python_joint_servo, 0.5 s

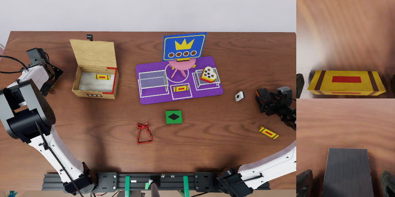R joints -53 130 66 6 -55 -53, 370 -529 17, 84 23 -49, 26 -97 0, 74. L joints 24 129 88 -25 -19 -36, 436 511 23, 21 45 -87, 90 -43 0, 93. Camera 67 36 793, 35 -1 -94, 0 -100 1
right.servo_j([-0.934, 2.273, 1.159, 0.097, -0.954, -0.918])
right.gripper.move(0.074)
left.servo_j([0.413, 2.258, 1.536, -0.431, -0.324, -0.633])
left.gripper.move(0.093)

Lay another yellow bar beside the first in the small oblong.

right.servo_j([-0.917, 2.291, 1.166, 0.131, -0.938, -0.874])
left.gripper.move(0.094)
